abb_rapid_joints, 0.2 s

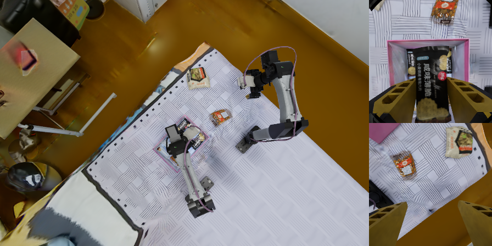R joints -37 93 94 -88 -18 -90, 262 -365 226, 23 20 -95, 80 -60 7, 93. L joints -22 97 82 -67 21 64, 292 52 154, -1 -38 -92, -100 -5 3, 50. Camera 281 84 1085, 9 -8 -99, -70 -71 0
T_ROB_R: MoveAbsJ [-37.0,92.6,93.9,-87.5,-17.6,-90.2], vmax, fine, tool0;
T_ROB_R: g_MoveTo 93.3;
T_ROB_L: MoveAbsJ [-21.7,97.4,81.8,-66.5,20.9,63.7], vmax, fine, tool0;
T_ROB_L: g_MoveTo 49.7;

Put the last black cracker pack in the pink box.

T_ROB_R: MoveAbsJ [-39.1,93.2,95.7,-90.7,-19.8,-92.3], vmax, fine, tool0;
T_ROB_R: g_MoveTo 94.3;
T_ROB_L: MoveAbsJ [-22.2,98.3,83.1,-64.9,22.7,63.8], vmax, fine, tool0;
T_ROB_L: g_MoveTo 46.6;
